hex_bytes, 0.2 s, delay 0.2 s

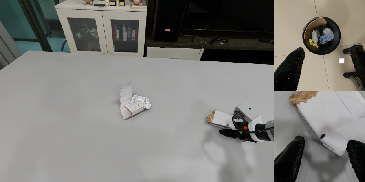R 363 440 257, -28 79 54, 89 0 46, 53. L -353 511 -218, -34 94 6, 16 -1 99, 58. Camera 451, 2 70 72, 100 -3 0

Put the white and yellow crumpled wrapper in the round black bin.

8008008007FD8087FD70CA4D8F16F36B59B5961000
